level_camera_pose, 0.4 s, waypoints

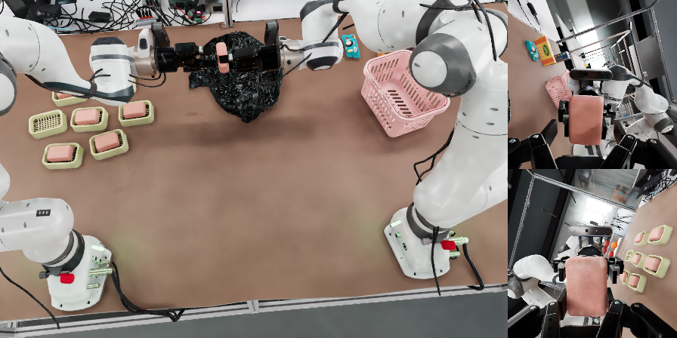R -109 815 765, -99 0 -12, -4 93 37, 54. L -141 807 782, 100 2 8, 4 -94 -32, 82. Camera 1116, -2 90 45, 100 2 0
R473704441401500488496593537054 L465702445600502508504406468082

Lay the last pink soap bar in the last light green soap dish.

R470705443401500489496594535014 L467702451599500512504406467081
